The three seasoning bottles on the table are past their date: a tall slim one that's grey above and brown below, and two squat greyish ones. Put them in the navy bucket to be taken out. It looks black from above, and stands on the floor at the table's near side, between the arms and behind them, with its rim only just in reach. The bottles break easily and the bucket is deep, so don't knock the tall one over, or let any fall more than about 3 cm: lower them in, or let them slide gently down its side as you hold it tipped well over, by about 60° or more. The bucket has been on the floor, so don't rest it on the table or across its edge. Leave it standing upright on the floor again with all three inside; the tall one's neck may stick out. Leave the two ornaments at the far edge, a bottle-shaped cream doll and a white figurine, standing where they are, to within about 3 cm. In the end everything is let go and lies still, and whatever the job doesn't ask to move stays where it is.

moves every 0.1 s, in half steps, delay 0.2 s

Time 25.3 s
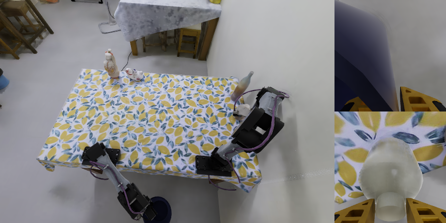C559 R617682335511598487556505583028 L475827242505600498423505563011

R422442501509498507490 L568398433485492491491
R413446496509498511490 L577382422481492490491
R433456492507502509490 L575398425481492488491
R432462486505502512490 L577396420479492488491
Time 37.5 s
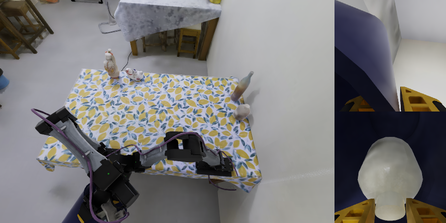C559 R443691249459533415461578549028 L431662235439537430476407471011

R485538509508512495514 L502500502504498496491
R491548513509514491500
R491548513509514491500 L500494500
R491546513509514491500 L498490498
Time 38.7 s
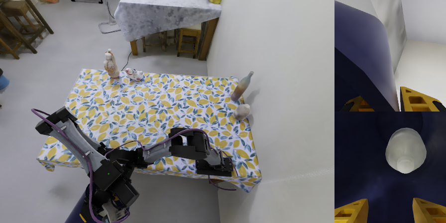C559 R447688255457534416462578550042 L432665235441543431473410466011

R579504567508506483500 L494482497492500503491
R585512566510508481500 L494482497492500503491
R586516564510508479500 L494482497492500503491
R590520564512508477500 L494482497492500503491
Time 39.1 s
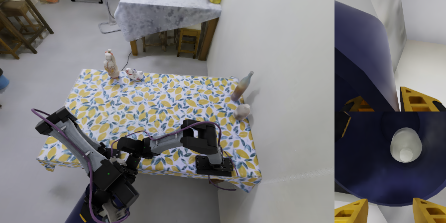C559 R455682265456534417463577552042 L432665235441543431474410466011

R594522563514508477500 L494482499492502503491
R596526557514508475500 L494484499492502501491
R602528557515510472500 L494484499492502501491
R606530556517510470500 L496484498492502501491
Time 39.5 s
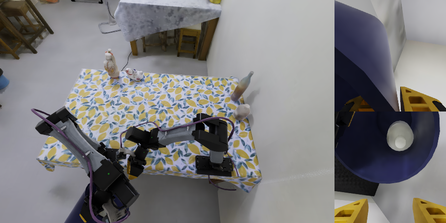C559 R463679275454539420467576556042 L432665235441542431475410466011

R605534552517510470500 L496484498492502501491
R608536554519510468500 L496484498492502501491
R610540554521512466500 L494484497492502501491
R609540552521510466500 L496484496492502499491
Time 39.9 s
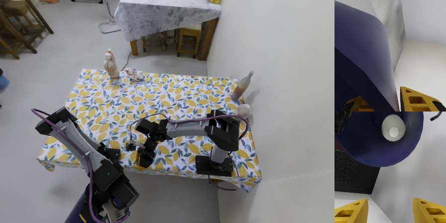C559 R475677284452545424473574561042 L432665235441542431475409466011

R613540550521510466500 L496484496492502499491
R617540549521510464500 L496484498492502501491
R623540549520510462506 L496484498492502501491
R625538546520510462506 L496484498492502501491
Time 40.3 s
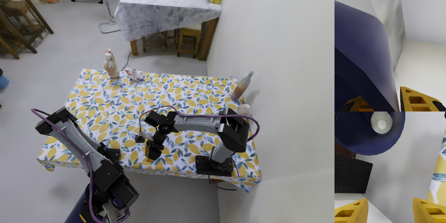C559 R484676294450553432480570569042 L432665235441542431475409466011

R627536542520508460507 L496484498492502501491
R628536538518506460500 L496484498492502501491
R630534536518506458507 L496484496492502499491
R630532536516504458505 L496484496492502499491
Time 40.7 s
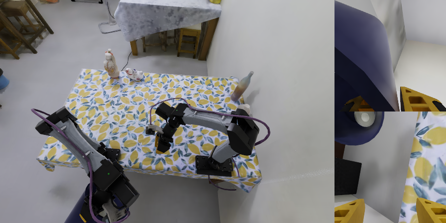C559 R494676303448561440489564576050 L432665235441542431475409466011

R630528532516504458507 L496484496492502499491
R629524530514502458500 L496484498492502501491
R629518526512500459506 L496484498492502501491
R629514524512500461500 L496484498492502501491
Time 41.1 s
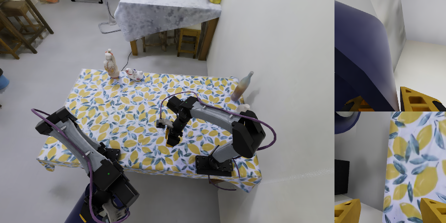C559 R506677313450571450500557582059 L432665235441542431475409466011

R629510522510498461506 L496484498492502501491
R628508518508498461505 L496484496492502501491
R628504514506498459507 L496484496492502499491
R628504510504496459505 L496484496492502499491
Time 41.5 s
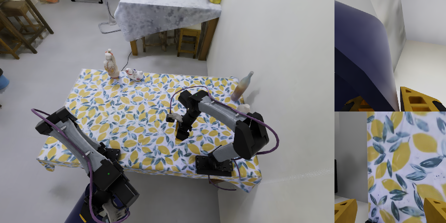C559 R519678322454579460510549587067 L432665235441542431475409466011

R627502506504496459506 L496484498492502501491
R627500504502496462500 L496484498492502501491
R625500500500496462506 L496484498492502501491
R622498498498494462505 L496484496492502501491
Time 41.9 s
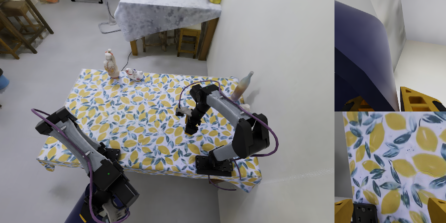C559 R532677332460587470518539590075 L432665235441542431475409466011

R620498497494494462507 L496484496492502499491
R620498495492494463505 L496484496492502499491
R620500491488496463506 L496484498492502501491
R617502487484496463500 L496484498492502501491
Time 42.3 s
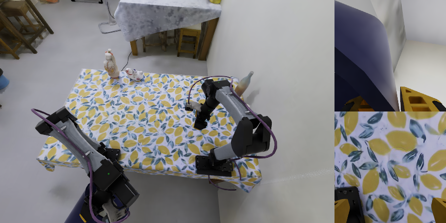C559 R547675341468593483526526593084 L432665235441542431475409466011

R617502485483494465505 L496484498492502501491
R615502485481494466500 L496484496492502499491
R613502483481494468500 L496484496492502499491
R611500481479494470500 L496484498492502501491
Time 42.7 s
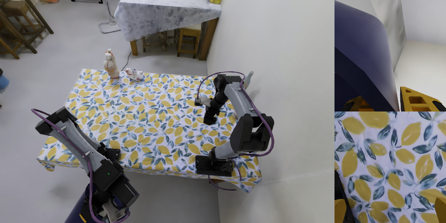C559 R559674348475596490531518593090 L432665235441542431475409466011

R608498478479496470500 L496484498492502501491
R606498478477496472500 L496484498492502501491
R604500476475496474500 L496484496492502499491
R604500476475496474500 L496484496492502499491
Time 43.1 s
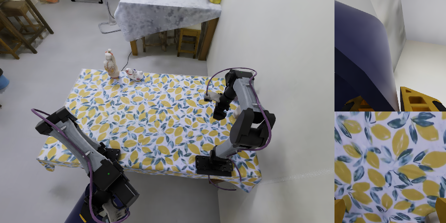C559 R574672354484599496535510593090 L432665235441542431475409466011

R602500474474496476500 L496484498492502501491
R600500474476496476500 L496484498492502501491
R598502475474496478500 L496484498492502501491
R598504475474496478500 L496484496492502499491
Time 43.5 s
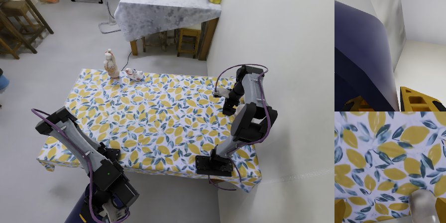C559 R588670360493600500537503593090 L432665235441542431475409466011

R598506477474496480500 L496484496492502499491
R596506477476498480500 L496484496492502501491
R596508477476498480500 L496484498492502501491
R596512479476498480500 L496484498492502501491
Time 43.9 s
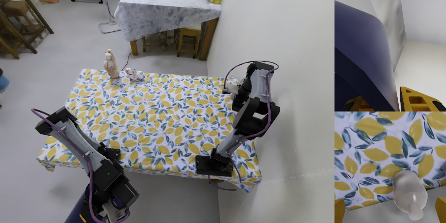C559 R602667366500600503539498592090 L432665235441542431475409466011

R593526481476498482500 L496484498492502501491
R589538484476500484500 L496484498492502501491
R564538476477500486500 L496484496492502499491
R546548476477498488500 L496484496492502499491
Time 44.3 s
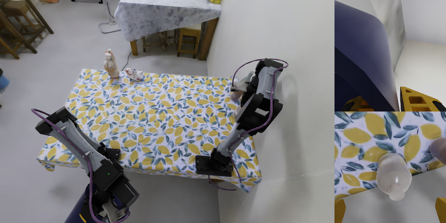C559 R614667369506600504539494592090 L432665235441542431475409466011

R532554473477498490500 L496484496492502499491
R525564471477500492500 L496484498492502501491
R523572466474500496500 L496484498492502501491
R521570464472502497500 L496484498492502501491
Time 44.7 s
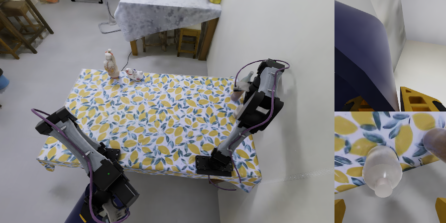C559 R620670373510599506538490592090 L432665235441542431475409466011

R520562462474502496500 L496486498492502499491
R518556458474502496500 L496486498492502499491
R516554456474502496500 L498486498494502499491
R516554456472502497500 L496486498494502499491
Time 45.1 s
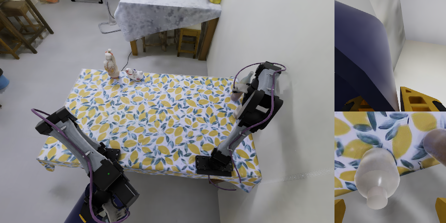C559 R621675374510599506538490592090 L431664235441542431475409466011

R516558454472502497500 L496486498494502499491
R514556453472502497500 L498486498494500499491
R513548451472502497500 L498486498492500499491
R513542451472502497500 L498486498494500499491
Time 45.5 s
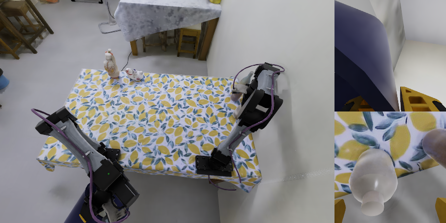C559 R621678375510599507538490592090 L431664235441542431475409466011

R511538449472502497500 L496488500
R511538449472502497500 L496488498
R511538447472502497500 L498488498
R511538447470502497500 L498488498
